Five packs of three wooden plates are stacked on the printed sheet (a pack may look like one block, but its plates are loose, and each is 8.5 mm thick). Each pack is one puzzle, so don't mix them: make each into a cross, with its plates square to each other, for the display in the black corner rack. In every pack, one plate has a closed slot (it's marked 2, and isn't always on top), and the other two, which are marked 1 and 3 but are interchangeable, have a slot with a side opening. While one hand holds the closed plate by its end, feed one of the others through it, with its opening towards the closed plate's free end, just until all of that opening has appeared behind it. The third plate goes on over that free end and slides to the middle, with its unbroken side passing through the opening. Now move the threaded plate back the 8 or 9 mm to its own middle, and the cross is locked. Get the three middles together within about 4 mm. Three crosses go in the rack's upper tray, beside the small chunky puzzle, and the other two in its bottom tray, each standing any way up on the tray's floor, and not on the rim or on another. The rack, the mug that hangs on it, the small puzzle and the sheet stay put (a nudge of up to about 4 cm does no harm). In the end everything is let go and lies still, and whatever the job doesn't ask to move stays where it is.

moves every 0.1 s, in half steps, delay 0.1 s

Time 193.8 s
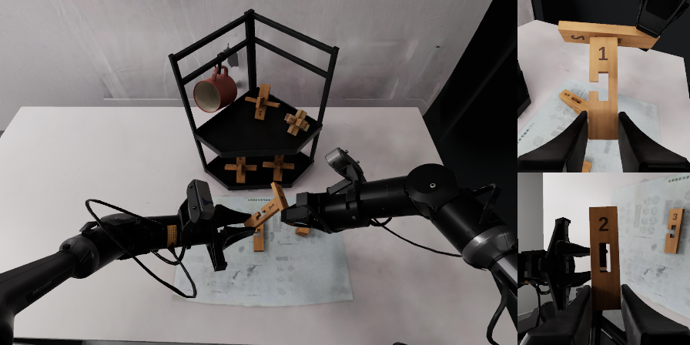C556 R515619307423562518564576511024 L496632310590535526531490406024

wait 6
L503498499
L506498502
L507500500
L507502497
L508500491
L507498486
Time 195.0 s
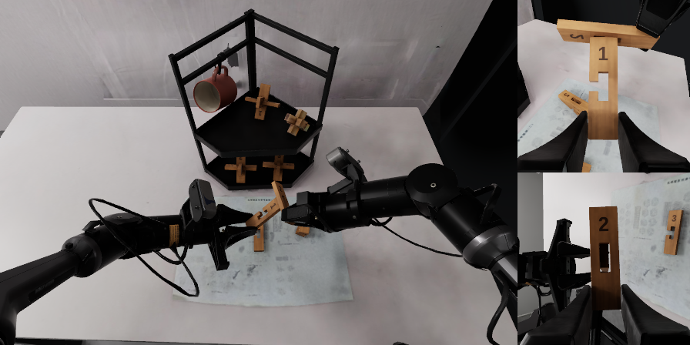C556 R515619307423562518564576511024 L498632310590535526532489406024

L504500488
L502500487
L501498488
L501498488
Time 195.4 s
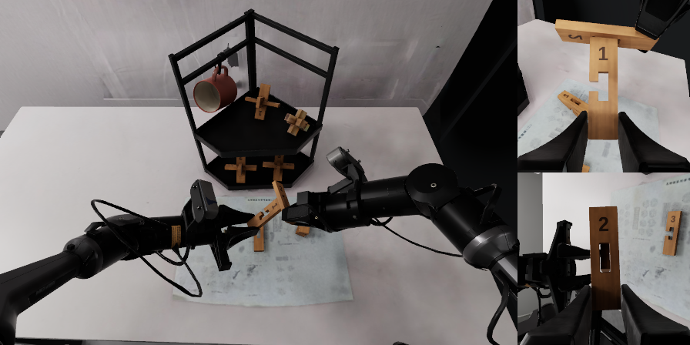C556 R515619308424562519564576511024 L498632310590535527533489406024

L501498488
L501498488
L502500490
L500500493
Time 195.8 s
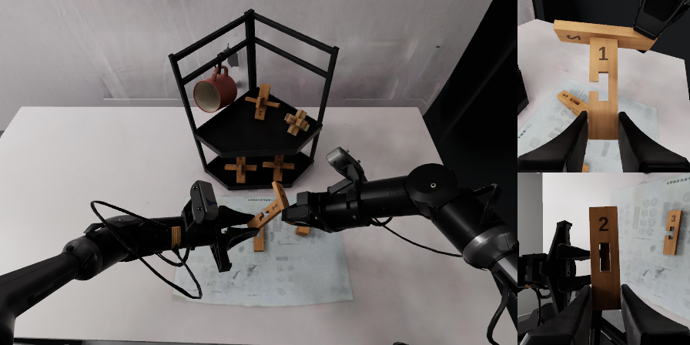C556 R515619307424562518564576511024 L498632309590535527533489406024

L501500496
hold
hold
hold
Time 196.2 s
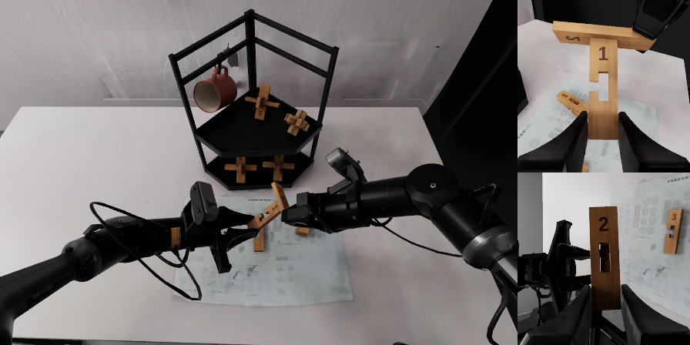C556 R515619307423562518564576511024 L498632309590535527532490406024

L501498503503506502490
L499496509505508503490
L498494513508510503490
L501490513506508502490
L506488512
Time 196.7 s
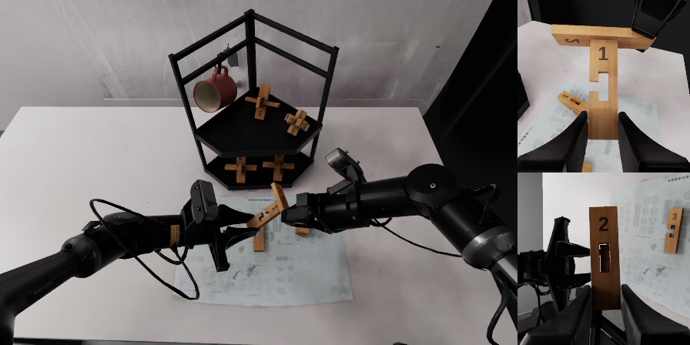C556 R515619307423562518564576511024 L498631309590536525529494404024

L506488509
L509488508
L512488511
L512486511
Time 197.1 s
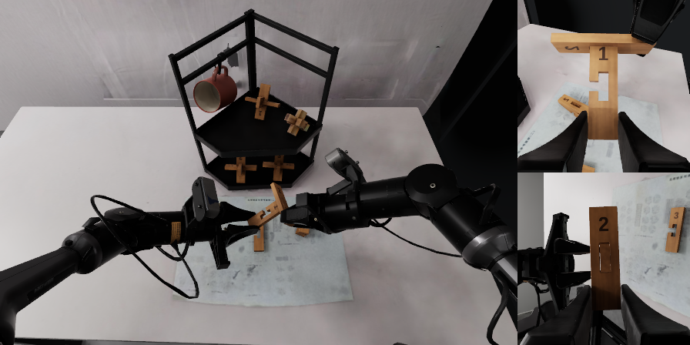C556 R514619306423561517563577511024 L499630310590536524527495404024

L512486511
L514486512
L514488512
L512488511
